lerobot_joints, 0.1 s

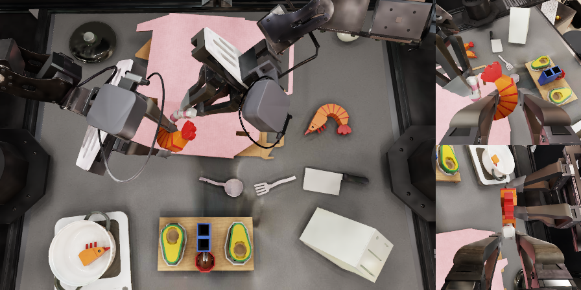R joints -19 2 10 48 45 -131, 61 37 252, -32 73 -60, 22 67 71, 14. L joints 11 -19 30 -28 43 51, 14 71 244, -20 -68 -70, -93 36 -9, 24. Camera -107 -8 698, 24 1 -97, -1 -100 -1
{"right_j1.pos": -19.0, "right_j2.pos": 2.2, "right_j3.pos": 10.1, "right_j4.pos": 48.3, "right_j5.pos": 45.1, "right_j6.pos": -130.7, "right_grip.pos": 28, "left_j1.pos": 11.3, "left_j2.pos": -19.0, "left_j3.pos": 30.0, "left_j4.pos": -27.6, "left_j5.pos": 43.0, "left_j6.pos": 51.1, "left_grip.pos": 47}

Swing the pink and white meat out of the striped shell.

{"right_j1.pos": -19.0, "right_j2.pos": 2.7, "right_j3.pos": 10.1, "right_j4.pos": 48.1, "right_j5.pos": 45.4, "right_j6.pos": -130.4, "right_grip.pos": 0, "left_j1.pos": 9.8, "left_j2.pos": -18.5, "left_j3.pos": 28.3, "left_j4.pos": -25.4, "left_j5.pos": 44.1, "left_j6.pos": 38.8, "left_grip.pos": 0}
